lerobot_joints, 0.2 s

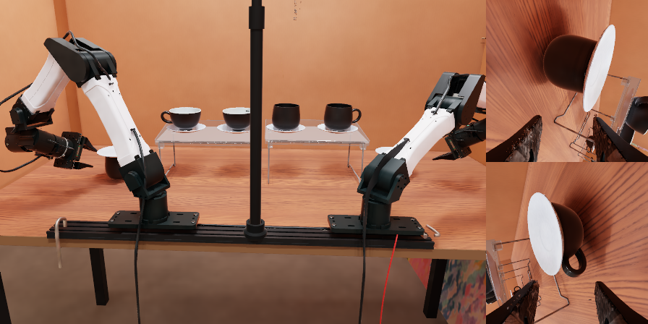R joints -51 152 137 -86 -55 -16, 402 -534 104, 58 59 -57, -36 -44 -82, 45. L joints 67 118 76 -56 60 4, 267 508 103, 77 -40 -49, 48 -15 87, 46. Camera -806 8 443, 95 5 -31, 5 -100 0
{"right_j1.pos": -50.8, "right_j2.pos": 151.5, "right_j3.pos": 136.6, "right_j4.pos": -86.2, "right_j5.pos": -54.5, "right_j6.pos": -15.6, "right_grip.pos": 46, "left_j1.pos": 66.8, "left_j2.pos": 118.0, "left_j3.pos": 75.5, "left_j4.pos": -55.7, "left_j5.pos": 60.0, "left_j6.pos": 4.4, "left_grip.pos": 48}

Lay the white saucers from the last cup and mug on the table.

{"right_j1.pos": -50.6, "right_j2.pos": 156.3, "right_j3.pos": 140.6, "right_j4.pos": -88.6, "right_j5.pos": -56.4, "right_j6.pos": -15.0, "right_grip.pos": 47, "left_j1.pos": 67.4, "left_j2.pos": 118.7, "left_j3.pos": 77.1, "left_j4.pos": -56.1, "left_j5.pos": 62.4, "left_j6.pos": 7.4, "left_grip.pos": 49}
